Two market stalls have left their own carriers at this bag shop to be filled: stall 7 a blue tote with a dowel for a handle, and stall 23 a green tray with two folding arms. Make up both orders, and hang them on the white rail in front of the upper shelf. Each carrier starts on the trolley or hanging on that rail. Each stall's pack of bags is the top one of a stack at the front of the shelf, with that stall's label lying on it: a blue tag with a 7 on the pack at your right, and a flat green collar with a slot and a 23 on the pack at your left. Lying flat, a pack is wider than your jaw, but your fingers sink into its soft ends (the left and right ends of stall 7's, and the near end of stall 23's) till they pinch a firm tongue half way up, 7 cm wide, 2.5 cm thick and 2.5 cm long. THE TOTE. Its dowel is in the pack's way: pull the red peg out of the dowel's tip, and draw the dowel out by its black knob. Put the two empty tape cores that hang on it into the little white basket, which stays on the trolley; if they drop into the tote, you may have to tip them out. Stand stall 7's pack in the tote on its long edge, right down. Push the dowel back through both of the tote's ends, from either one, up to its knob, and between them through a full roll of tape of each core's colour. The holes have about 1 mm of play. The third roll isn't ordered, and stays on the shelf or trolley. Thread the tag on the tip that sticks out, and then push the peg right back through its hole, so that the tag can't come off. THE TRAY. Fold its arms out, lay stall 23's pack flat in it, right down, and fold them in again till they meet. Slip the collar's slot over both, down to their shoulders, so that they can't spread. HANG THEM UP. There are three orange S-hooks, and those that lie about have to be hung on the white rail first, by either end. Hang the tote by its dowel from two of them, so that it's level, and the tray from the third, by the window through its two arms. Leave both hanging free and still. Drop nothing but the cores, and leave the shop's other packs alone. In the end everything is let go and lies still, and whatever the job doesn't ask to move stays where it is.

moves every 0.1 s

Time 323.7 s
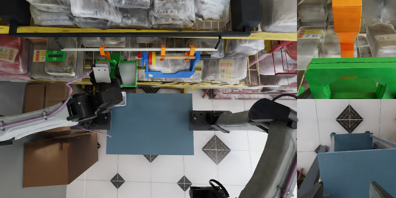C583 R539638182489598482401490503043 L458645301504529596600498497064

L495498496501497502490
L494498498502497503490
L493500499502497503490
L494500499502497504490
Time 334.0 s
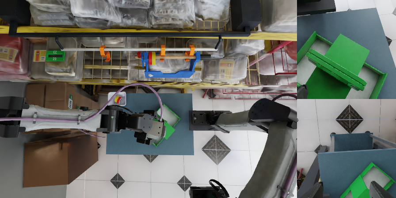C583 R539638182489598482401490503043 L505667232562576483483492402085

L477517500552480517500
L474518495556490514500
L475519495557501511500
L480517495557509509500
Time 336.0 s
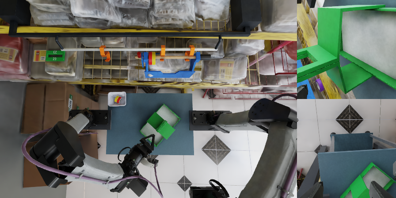C583 R539638182489598482401490503043 L498680222554562558458579455085

hold
hold
L503504503499500500460
L506508506499500500460
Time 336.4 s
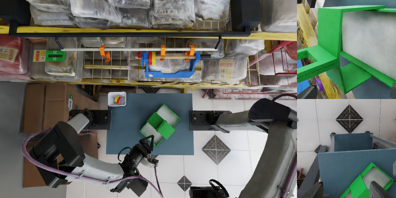C583 R539638182489598482401490503043 L498680222554562557459579454057

L509511509500500500460
L510515513500500501460
L509517516501500501463
L510516515501500501484
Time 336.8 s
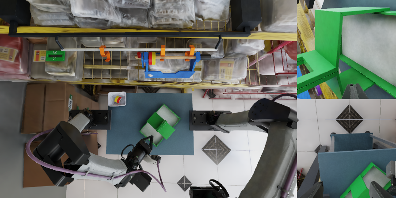C583 R539638182489598482401490503043 L501683225553562558459579454000

L510516514
L511515513
L511515514
L511515514
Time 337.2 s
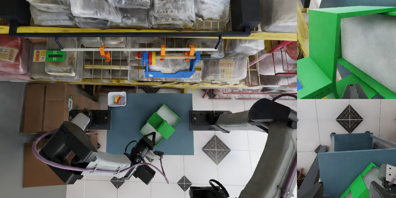C583 R539638182489598482401490503043 L504687229553561559459579454000

L511516513
L511516513
L510514510
L510513508
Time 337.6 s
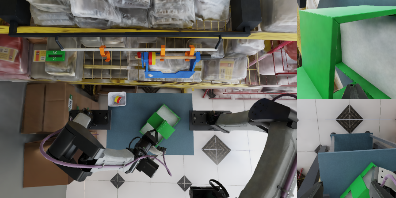C583 R539638182489598482401490503043 L507691233553561559460579455000

L511510502
L511508498499501501500
L521505487
L532500476
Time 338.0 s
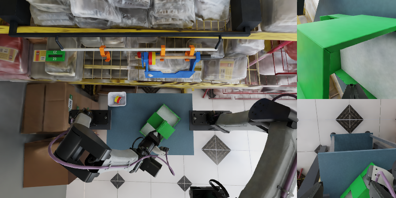C583 R539638182489598482401490503043 L512692231553561559459580455000

L535501471
L530504473
L524509477
L521511480
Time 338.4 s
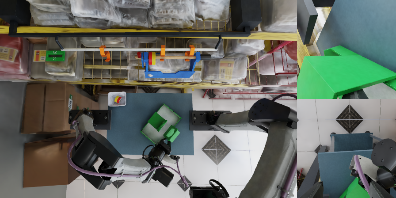C583 R539638182489598482401490503043 L523693222553561559460579455000

L517511484
L514510486
L507507492
L501505498
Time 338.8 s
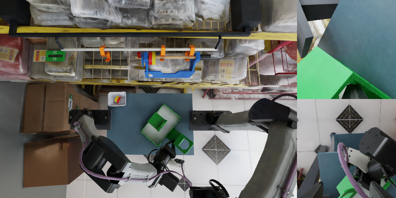C583 R539638182489598482401490503043 L528696217553561559459579455000

L488502509
L479500518499500500500
L467497529
L465487532497500497500
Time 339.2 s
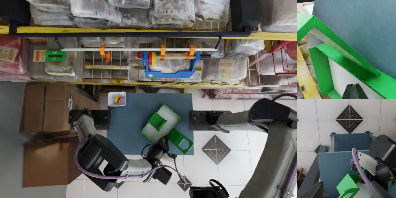C583 R539638182489598482401490503043 L518699224550561561455579458000

L468481532495501494500
L469482534495501494500
L468486535496501495500
L467488533496501496500
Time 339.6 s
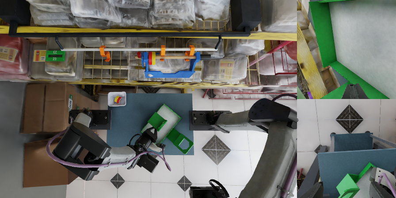C583 R539638182489598482401490503043 L504694237551561561457579457000

L470492530496501496500
L473495527496501496500
L478501523496501496500
L480505520496501497500
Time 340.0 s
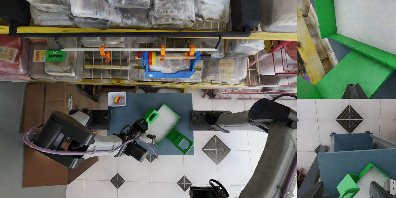C583 R539638182489598482401490503043 L494694247552560561458580457000

L483507517496501498500
L486507514496502498500
L494503507496502497500
L499500502496502497500
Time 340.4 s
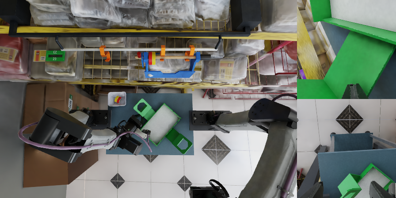C583 R539638182489598482401490503043 L489695252552560560459580456000

L501500500497501499500
L500501500497501500500
L499501501497501500500
L507498494
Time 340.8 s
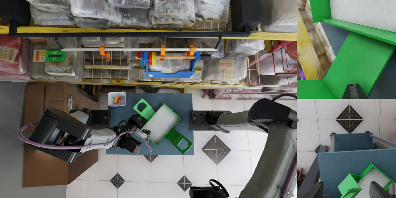C583 R539638182489598482401490503043 L489696252553560560458580456000

L514495487
L518491480499500502500
L518488475501499504500
L506481473502499506500
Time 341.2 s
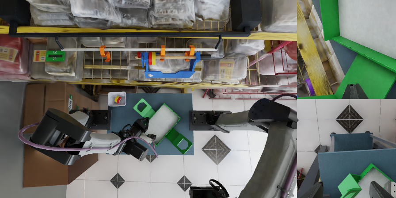C583 R539638182489598482401490503043 L497691245554561558459579454000

L494474475504499507500
L489471478501498505500
L490467480497497503500
L484474491493495507500
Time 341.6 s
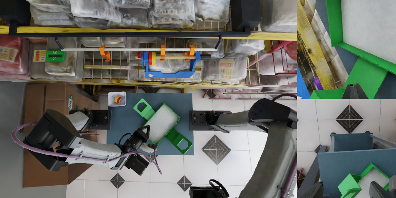C583 R539638182489598482401490503043 L497683236552564557456577453000

L476483499489494513500
L455493512481491525500
L439497521473488534500
L431492534468480533500
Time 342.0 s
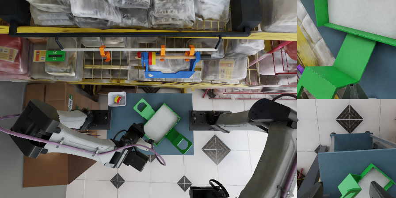C583 R539638182489598482401490503043 L487678241532582548450557435000

L427488539465476530500
L424487540466470523500
L423487539467467519500
L424490532470464513500
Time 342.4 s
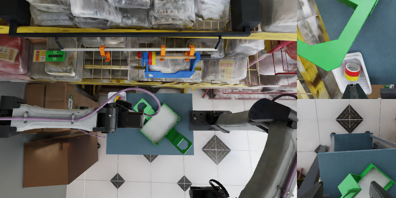C583 R539638182489598482401490503043 L468672260504597525478525406000

L427491526472463509500
L431492518477462503500
L437491514482461499500
L441491510489461495500
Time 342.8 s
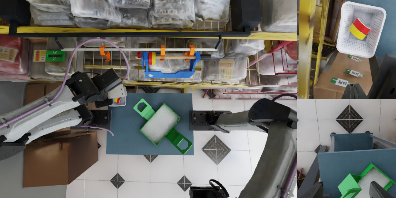C583 R539638182489598482401490503043 L446668273497600508529508405000

L445491508494460493500
L447491507499460493500
L449491507502460493500
L451490508505461493500
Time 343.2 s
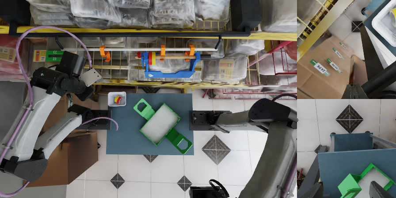C583 R539638182489598482401490503043 L427664279499599510575507434000

L453489511508462492500
L453485517512464491500
L451480527517466490500
L450475535522473490500
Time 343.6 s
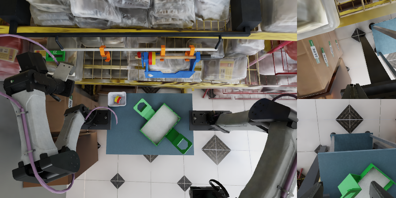C583 R539638182489598482401490503043 L408661281498598520598506480000

L449473540525479491500
L461477537523488494500
L472479533520494496500
L488485525515500498500
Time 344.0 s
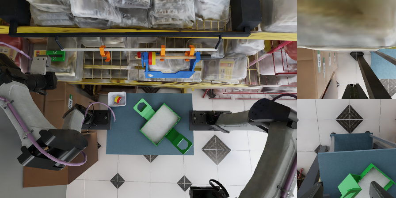C583 R539638182489598482401490503043 L395657289499594534600501501000

L495487518511502499500
L499490513508503499500
L500491511506503499500
L500491510506503500500
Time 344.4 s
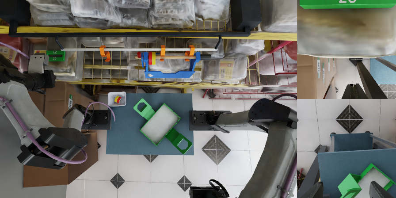C583 R539638182489598482401490503043 L395656291500593538600500500000

L500492509505503500500
L500493507504502500500
L500496505503501500500
L500498502
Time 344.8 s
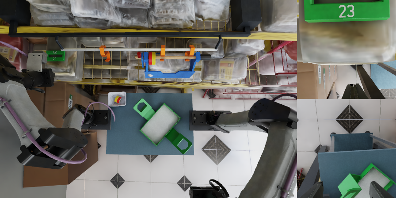C583 R539638182489598482401490503043 L395654293501591542600500499000

hold
hold
hold
L499504501500500500540
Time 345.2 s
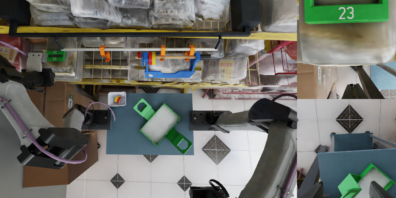C583 R539638182489598482401490503043 L394654293501591542600500498007

L499507503500500500540
L498510504500499500540
L499514504499499499540
L500516503498499499538
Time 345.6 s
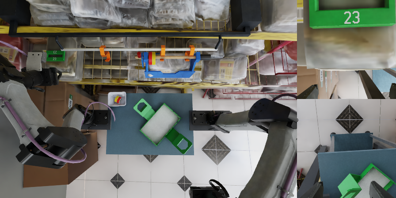C583 R539638182489598482401490503043 L393655294500590543600501499073

L501516503498499499519
L501516504
L500517503
L499517503
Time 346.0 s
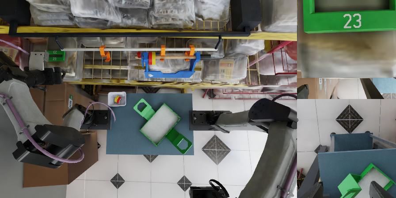C583 R539638182489598482401490503043 L393658296501590543600500498083

L499518503498498500500
L499518504
L499519504498498500500
L499520505498498500500
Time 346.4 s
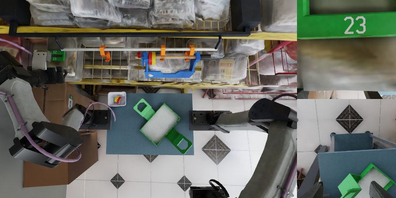C583 R539638182489598482401490503043 L393662298501590544600500498083

L499521505498498500500
L500521504497498500500
L500520504497498500500
L500516502498498501500
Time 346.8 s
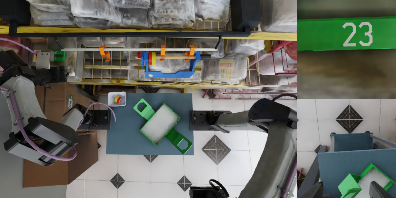C583 R539638182489598482401490503043 L393666300502590543600499498083

L499512499498498501500
L499508498498498501500
L500507497498498501500
L501507496497498500500
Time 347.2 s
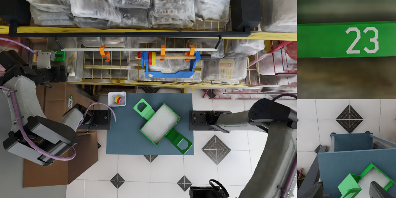C583 R539638182489598482401490503043 L393667301501590544600500499083

L501507496497499500500
L501506496
L501504497
L501503498
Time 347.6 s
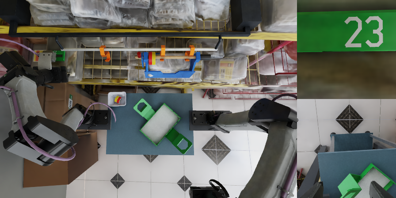C583 R539638182489598482401490503043 L393669300500591542600500500083

hold
hold
hold
hold
L501500500500500500460
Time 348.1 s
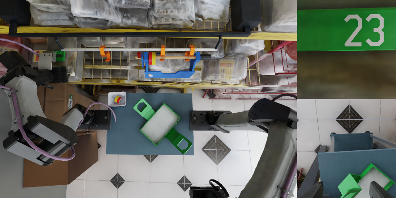C583 R539638182489598482401490503043 L393669300500591542600500500075

L501500500500500500460
L500500500500500500460
L500500500500500500460
L500500500500500500460
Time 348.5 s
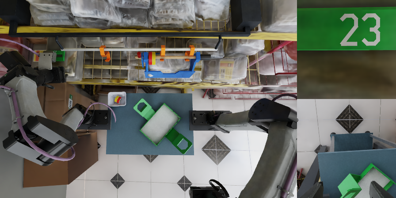C583 R539638182489598482401490503043 L393669300500591542600500500061

L500500500500500500460
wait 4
L501492499502500500490
L501483497504500499490
L502474495506500499490
L502465495509501500490
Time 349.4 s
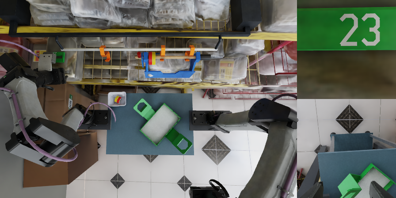C583 R539638182489598482401490503043 L394668297501592540600499501061

L502463494510502500490
L502462494511503501490
L504462494512505503490
L507464492513506503490
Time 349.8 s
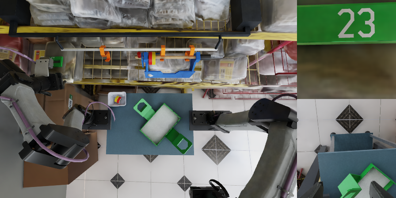C583 R539638182489598482401490503043 L395664289501592539600497503060

L516464493513510504490
L523464496512514505490
L532467500512520505490
L536470502512524505490
